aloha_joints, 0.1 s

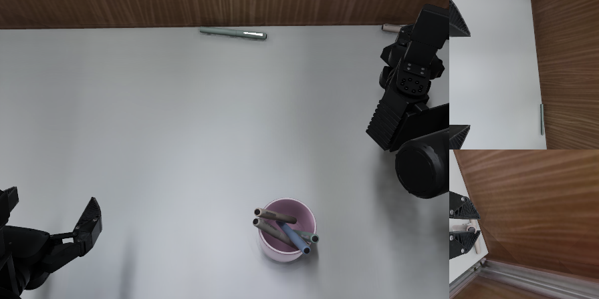R joints -90 -35 139 -85 -125 -39 -50, 667 -327 148, 83 -35 -44, -39 -92 0, 17. L joints 22 18 17 -160 47 80 21, 373 235 204, 80 -9 -60, -13 -99 -2, 108. Camera 167 -25 872, 37 4 -93, 1 -100 -4
[0.385, 0.308, 0.300, -2.792, 0.815, 1.393, 0.360, 1.00, -1.575, -0.617, 2.425, -1.481, -2.174, -0.682, -0.869, 0.15]

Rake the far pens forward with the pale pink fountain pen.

[0.385, 0.308, 0.300, -2.792, 0.815, 1.393, 0.360, 1.00, -1.548, -0.571, 2.390, -1.342, -2.234, -0.618, -0.797, 0.00]
